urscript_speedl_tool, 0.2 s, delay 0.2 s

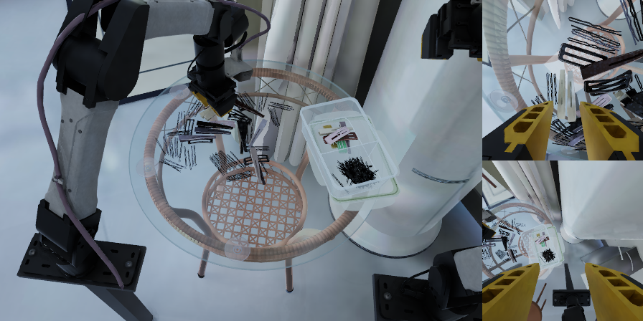R 312 386 439, 7 89 45, 99 -3 -11, 60. L -61 672 586, -1 100 -1, 70 0 -71, 36. Camera 695, 0 84 55, 100 0 0

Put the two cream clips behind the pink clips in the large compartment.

speedl(in_tool([0.000, 0.000, 0.000, 0.00, 0.00, 0.00]), a=5) # right
rq_move(92) # right
speedl(in_tool([0.000, 0.002, -0.001, 0.00, 0.00, 0.00]), a=5) # left
rq_move(156) # left
